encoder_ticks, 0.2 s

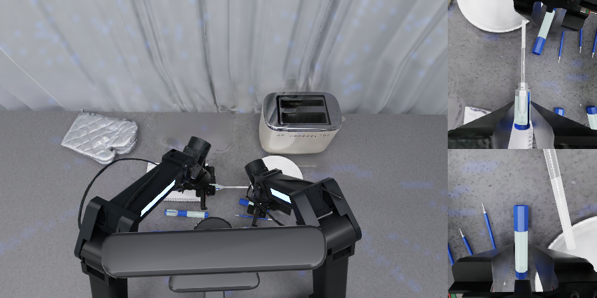R joints 19 119 62 -28 -2 130, 326 -132 13, 4 5 -100, 93 -36 1, 27. L joints -27 119 84 -41 15 -117, 369 8 106, 5 -34 -94, -100 3 -7, 18. Camera 70 -19 929, 47 -1 -89, -6 -100 -2
2265,3400,2754,1730,2028,3532,27,1738,3406,3001,1586,2218,722,18

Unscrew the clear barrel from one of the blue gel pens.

2266,3394,2756,1721,2026,3528,29,1738,3406,3001,1586,2218,722,0
